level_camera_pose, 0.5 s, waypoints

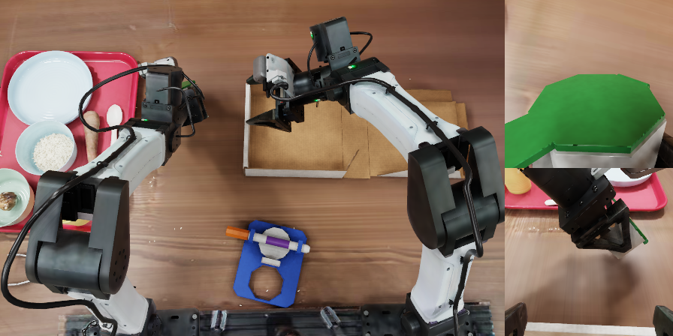R -3 763 362, -87 49 0, 0 0 100, 79. L -152 841 400, 4 77 64, 96 -20 19, 63. Camera 905, -1 96 29, 100 1 0
R499691340413549500500500600079 L462710350504577564596480519063

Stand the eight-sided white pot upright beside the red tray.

L456712347496535594600499505052
